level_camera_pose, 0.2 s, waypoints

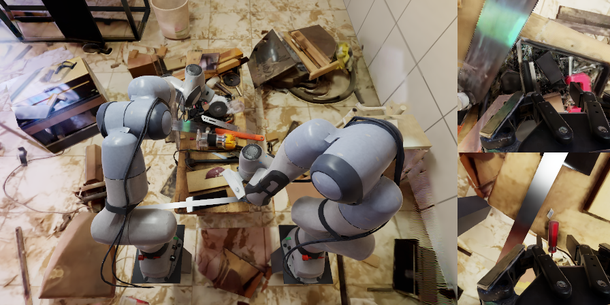R 84 1092 415, 1 100 1, -54 0 84, 42. L -172 1076 858, -8 98 18, -36 -20 91, 48. Camera 1118, 0 88 48, 100 0 0
R521773354501600501446500584042 L457769464492598518464480591048

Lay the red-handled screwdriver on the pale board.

R520774353500600500447500585042 L458771462493598518464481591047
